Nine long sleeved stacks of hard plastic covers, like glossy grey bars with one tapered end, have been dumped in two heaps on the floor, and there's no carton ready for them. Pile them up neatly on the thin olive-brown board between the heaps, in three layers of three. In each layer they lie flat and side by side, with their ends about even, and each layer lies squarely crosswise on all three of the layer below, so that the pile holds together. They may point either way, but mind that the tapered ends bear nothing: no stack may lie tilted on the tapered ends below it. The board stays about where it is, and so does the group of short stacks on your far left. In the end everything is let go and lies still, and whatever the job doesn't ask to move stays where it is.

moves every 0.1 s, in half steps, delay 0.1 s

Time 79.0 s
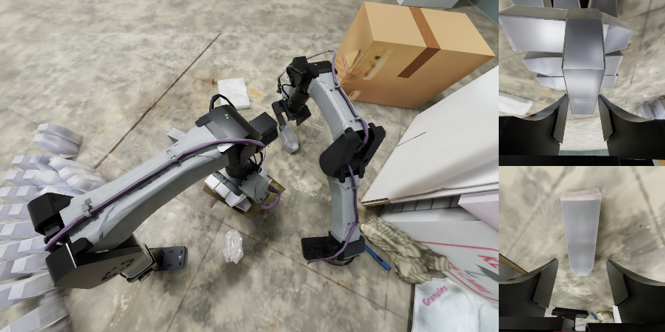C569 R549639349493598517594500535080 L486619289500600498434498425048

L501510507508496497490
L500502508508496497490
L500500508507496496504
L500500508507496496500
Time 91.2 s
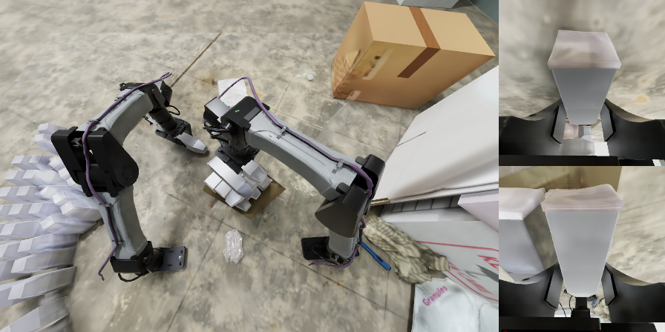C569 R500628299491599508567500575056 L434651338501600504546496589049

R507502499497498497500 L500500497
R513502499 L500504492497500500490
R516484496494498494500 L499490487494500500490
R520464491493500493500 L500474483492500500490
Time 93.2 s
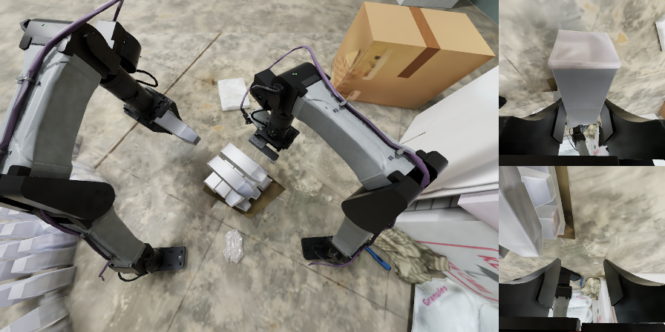C569 R530617305499600502568500573071 L442606323504598520556481581049

R518498496494496497500 L536496449492500500490
R517498494494496497500 L536496449492498500490
R517498494494496497500 L538498442492498500490
R517498494494498497500 L546500428490500501490
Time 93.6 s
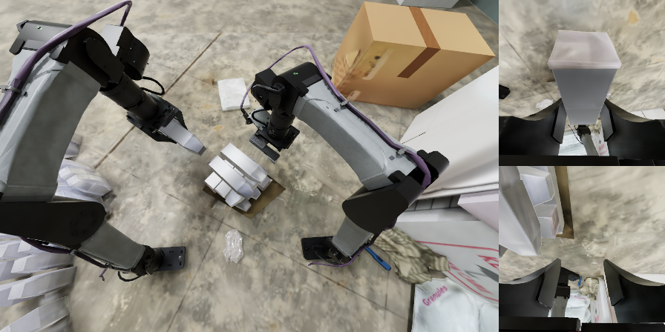C569 R530617306499600502567500575071 L448604314505598517558483580049

R514498494 L538498447493500501490
R508498491 L536494449
R504498493 L536500443494498500490
R500498494 L542502429493498501490
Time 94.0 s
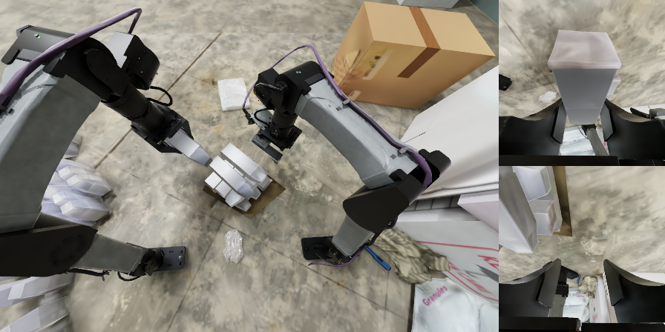C569 R532617305500600500566500575071 L455602304506599515560484578049

L534500449
L534496452497498500490
L535500447
L543502433496498501490
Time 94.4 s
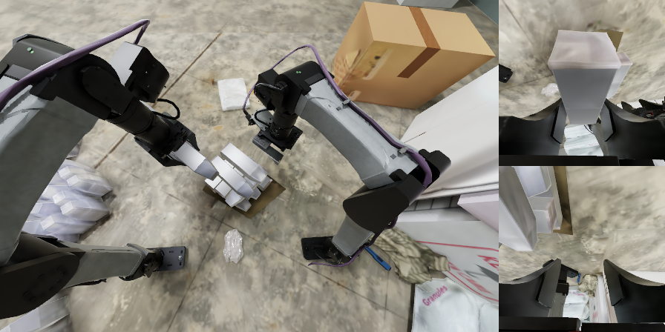C569 R532616305501600499566500575071 L461600294508599515562484576049

L535502450
L534508452496496501490
L537518452493496504490
L544528442492496506490
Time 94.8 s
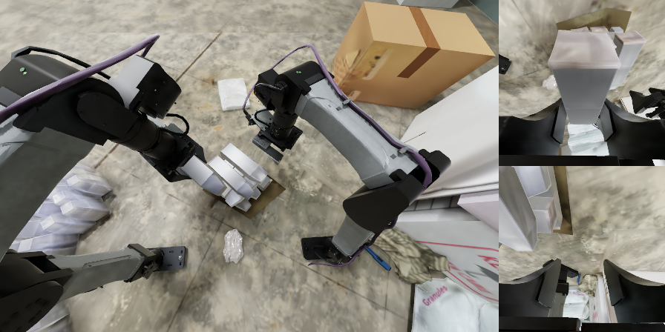C569 R532616305501600499566500575071 L467599284510599514565483574049

L542546455492498509490
L530560476493496510490
L523566497496494510490
L521554510499494507490
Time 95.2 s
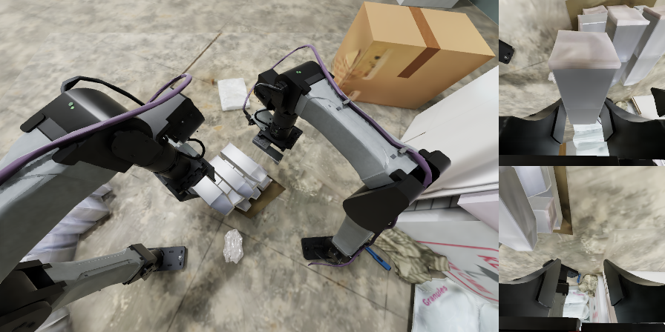C569 R532616305501600499566500575071 L472604273507600506567491573049

L516546513501494504490
L509544514503494506490
L506544511501494507490
L504536510501496507490
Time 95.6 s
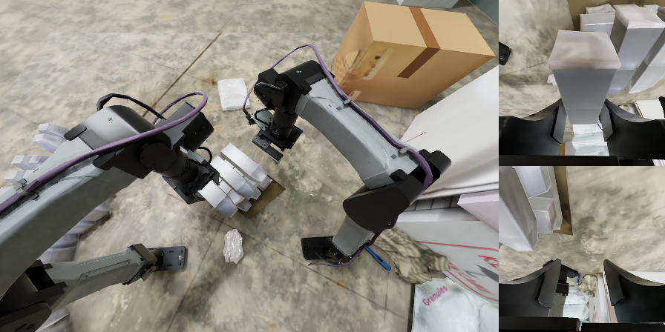C569 R532616305500600499566500575071 L474610272506600505567493574049

L503530511503496506490
L503528511503496506490
L501528510503496506490
L501528510503496506490
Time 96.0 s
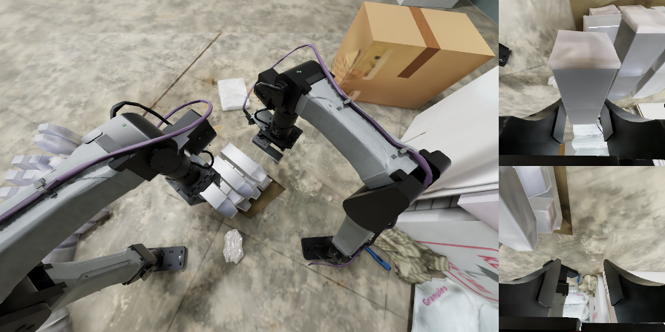C569 R532616305500600499566500575071 L474614272505600503567495574049

L500524508503496506490
L501518510503496506490
L503514511504498504490
L503512511504498504490
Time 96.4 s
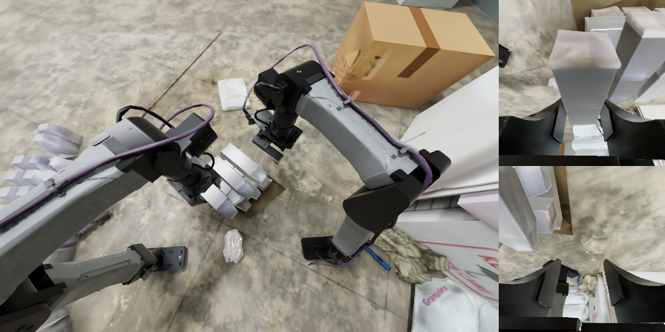C569 R532616305500600499566500575071 L474616271504600502567495574049

L501512510504498504490
L500512508503498506490
L500510508503498506490
L499508507
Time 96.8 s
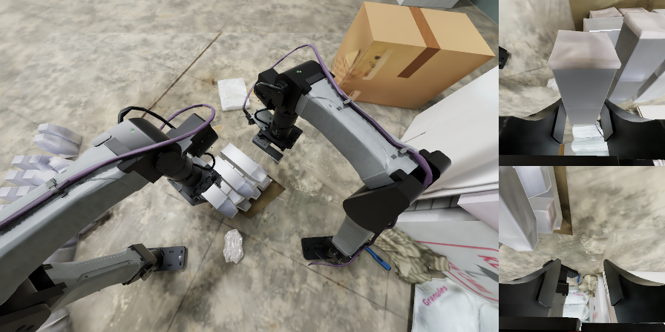C569 R532616305500600499566500575071 L474616272504600504567495574049

L500508506
L500506503
L501506501
L500506500
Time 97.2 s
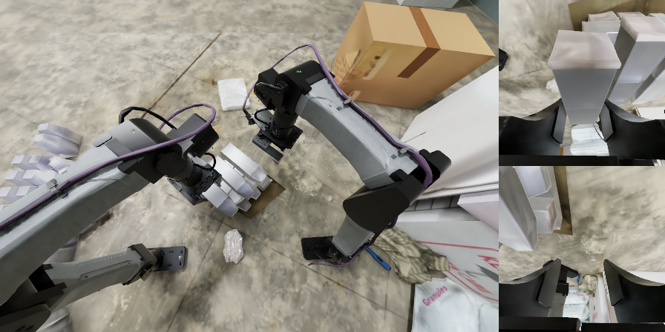C569 R532616305500600499566500575071 L474617273503600506566494575049

L500506500
L500506500
hold
hold
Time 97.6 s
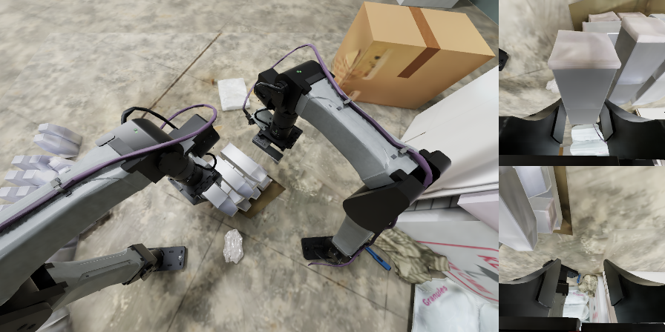C569 R532616305500600499566500575071 L474617273502600505566495575049

hold
hold
L506510506501500499490
L513522513503500497490
L516532515
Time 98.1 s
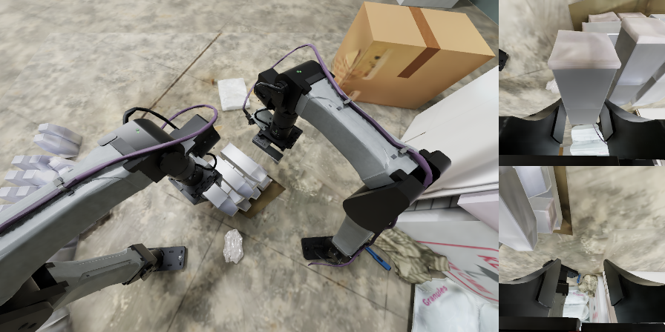C569 R532616305500600499566500575071 L474618273502600505566495575049

L517536514
L514524511
L516518513
L516512515503498500490
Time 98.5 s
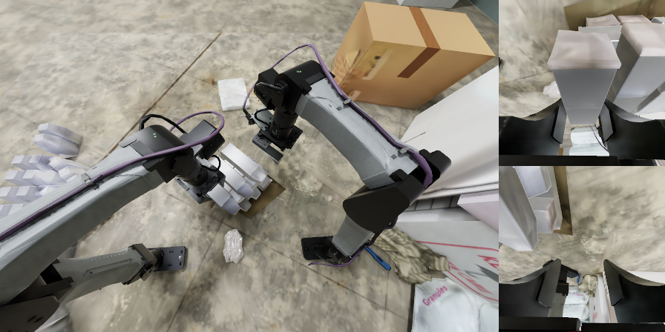C569 R532616305500600499566500575071 L475623275502600505566495575049

L514512514
L513508513
L514500517
L516496518
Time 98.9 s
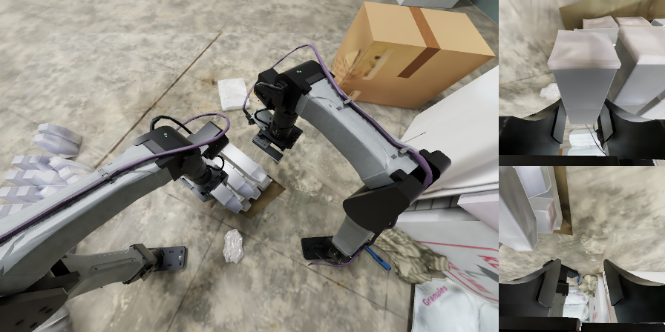C569 R532616305500600499566500575071 L477626276501600504566497575049

L516496518
L517496520
L514496517
L514496517
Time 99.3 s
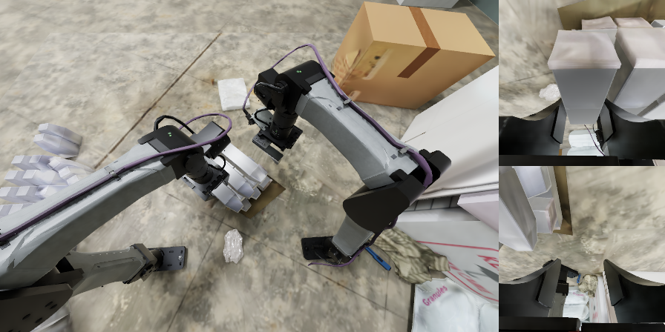C569 R532616305500600499566500575071 L477627276500600503566497575049

L511496514
L511496514
L511496514
L511496514
L510496513
L507496510
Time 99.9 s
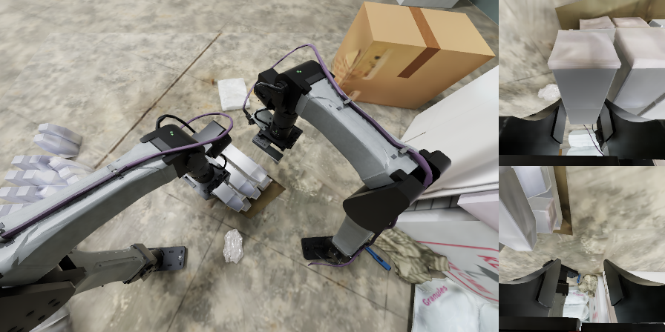C569 R532616305500600499566500575071 L478627277500600504566497575049

L506496508
L504496507
L503496506
L503498506
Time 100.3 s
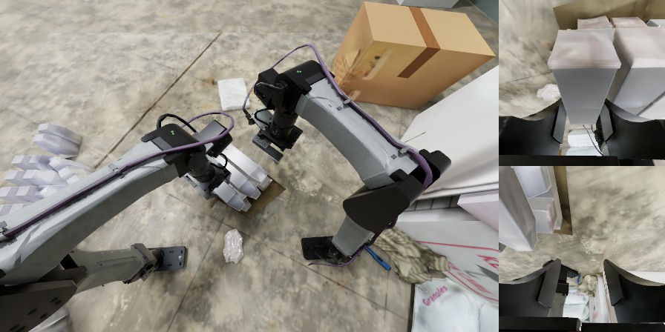C569 R532616305500600499566500575071 L479627278501600504566496575049

hold
hold
hold
hold
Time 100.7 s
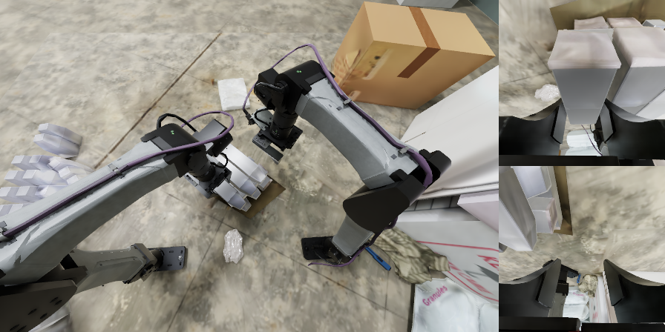C569 R532616305500600499566500575071 L479627278502600505565495575049

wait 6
L499498499499502501514
L499498499499502501507
L493498493499502501505
L489502486494502503500
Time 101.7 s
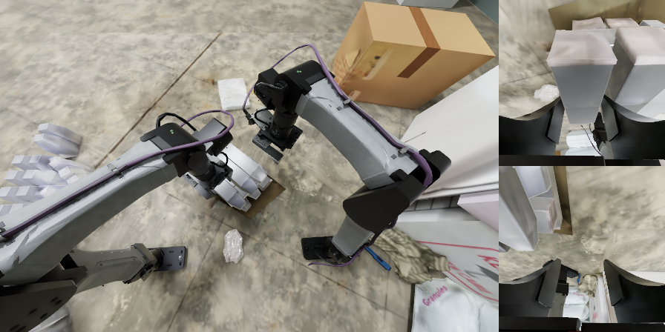C569 R532616305500600499566500575071 L480626279502600506565494575057

L486486480493500504500
L483468475490500504500
L481442476490500504500
L480424475489502506500
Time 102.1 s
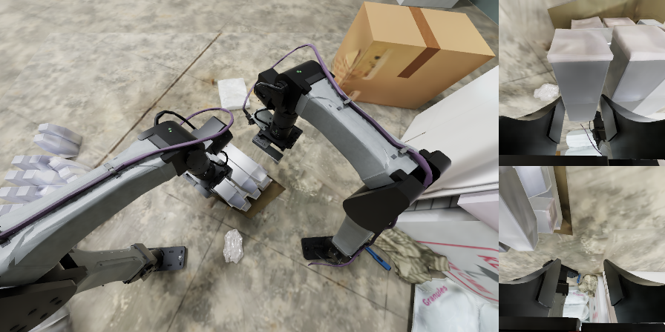C569 R532616305500600499566500575071 L480624279502600507565493575056

L457428486489502506506
L436440496487500507506
L411476502484502510510
L400500508483504509506
